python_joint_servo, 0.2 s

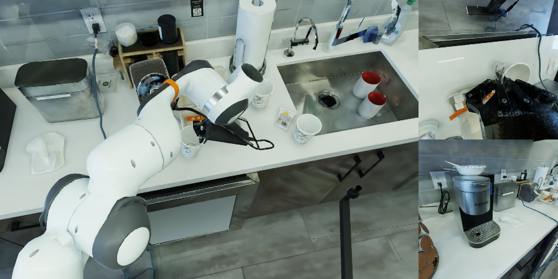R joints -28 42 -22 -70 32 94 -48, 556 -403 110, 5 38 -92, 10 92 39, 9. Camera 40 -329 962, 51 -9 -85, -18 -98 0
arm.servo_j([-0.490, 0.730, -0.387, -1.223, 0.563, 1.643, -0.842])
arm.gripper.move(0.009)

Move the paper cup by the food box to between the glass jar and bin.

arm.servo_j([-0.482, 0.712, -0.390, -1.175, 0.549, 1.581, -0.805])
arm.gripper.move(0.008)
